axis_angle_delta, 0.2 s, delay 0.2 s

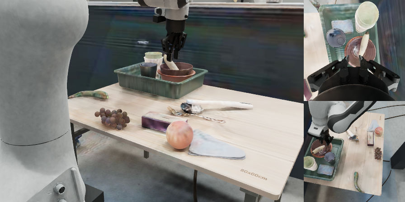R 741 102 148, 15 13 -98, 96 -24 12, 35. Camera -266 -377 363, 81 47 -35, 50 -87 0

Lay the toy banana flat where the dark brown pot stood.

position: 3.4 -0.9 -0.4; rotation: 1.00 0.08 -0.02 14.5; gripper: 4.7
